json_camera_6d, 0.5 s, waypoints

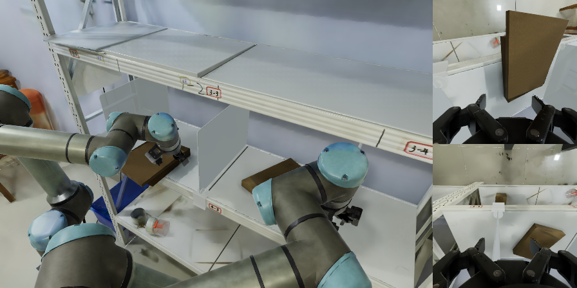R 282 180 699, 24 48 85, -84 -34 43, 88. L -164 36 1031, -5 28 96, -71 -69 17, 88. Camera 778, 0 -80 -60
{"right": {"position": [0.282, 0.180, 0.699], "rotation": [-0.487, 0.811, -0.323, -0.841, -0.336, 0.425], "gripper": 0.088}, "left": {"position": [-0.164, 0.036, 1.031], "rotation": [-0.705, 0.670, -0.231, -0.707, -0.687, 0.167], "gripper": 0.088}}

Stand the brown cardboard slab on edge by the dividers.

{"right": {"position": [0.282, 0.180, 0.699], "rotation": [-0.487, 0.811, -0.323, -0.841, -0.336, 0.425], "gripper": 0.088}, "left": {"position": [-0.230, 0.157, 1.020], "rotation": [-0.903, 0.365, -0.228, -0.330, -0.927, -0.179], "gripper": 0.088}}
